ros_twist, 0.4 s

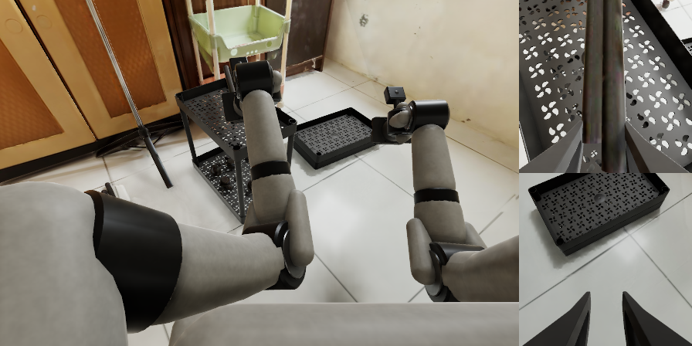R 658 -280 289, 71 -3 -71, -4 -100 0, 26. L 650 106 366, 69 15 -71, 22 -98 0, 31. Base. Camera 65 60 741, 70 0 -71, 0 -100 0

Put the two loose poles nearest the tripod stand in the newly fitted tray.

right_twist: {linear: {x: 0.000, y: 0.000, z: 0.000}, angular: {x: 0.00, y: 0.00, z: 0.00}}
right_gripper: {position: 0.027}
left_twist: {linear: {x: 0.000, y: 0.002, z: 0.003}, angular: {x: 0.00, y: 0.00, z: 0.00}}
left_gripper: {position: 0.000}
cmd_vel: {linear: {x: 0.000, y: 0.000}, angular: {z: 0.000}}
